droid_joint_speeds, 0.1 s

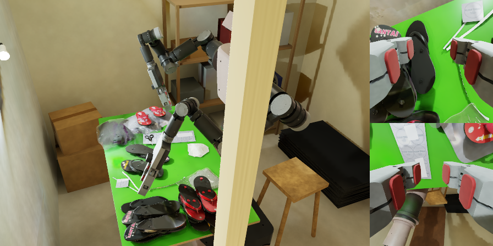R joints -34 77 -123 99 80 -127 -93, 299 -272 150, -26 28 -92, -34 -92 -19, 47. L joints -132 -104 135 -85 -2 105 -26, 580 233 90, 44 -2 -90, -36 -92 -16, 77. Camera 746 1242 1120, -28 -78 -56, -94 34 0

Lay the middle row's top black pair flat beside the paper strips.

[0.00, 0.00, 0.00, 0.00, 0.00, 0.00, 0.00, 0.57, 0.09, 0.25, -0.42, -0.41, 0.41, 0.48, 0.27, 0.27]
